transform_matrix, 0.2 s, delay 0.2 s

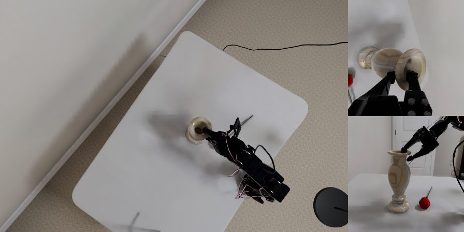R 247 10 197, 71 2 -70, 69 -22 69, 14. Camera 261 136 975, 12 -12 -99, -74 -68 0
matrix: 0.141 0.687 0.713 0.247 0.975 -0.223 0.022 0.010 0.174 0.692 -0.701 0.197; gripper: 0.014

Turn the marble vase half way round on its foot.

matrix: 0.228 0.552 0.802 0.253 0.888 -0.456 0.061 0.019 0.400 0.698 -0.594 0.195; gripper: 0.008
